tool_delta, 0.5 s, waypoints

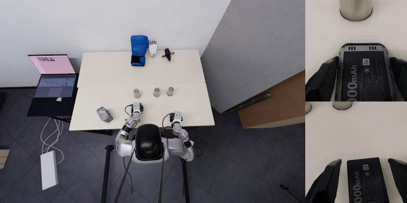R 180 933 244, 9 58 81, 99 0 -11, 60. L -131 989 331, -2 60 80, 100 2 1, 63. Camera 1006, 0 94 35, 100 0 0

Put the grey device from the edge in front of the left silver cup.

R500500500501500499499 L512492503501503497489
